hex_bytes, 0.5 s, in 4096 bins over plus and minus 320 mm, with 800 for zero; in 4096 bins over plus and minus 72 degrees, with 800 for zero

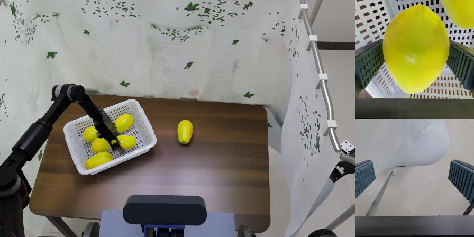R 485 1000 471, 3 95 30, 79 -20 58, 84. L -239 1360 729, 31 95 -8, -27 17 95, 67. Camera 1434, 0 85 53, 100 0 0

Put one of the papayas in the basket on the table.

80080080080080080000058C71F72878671A7AE45D
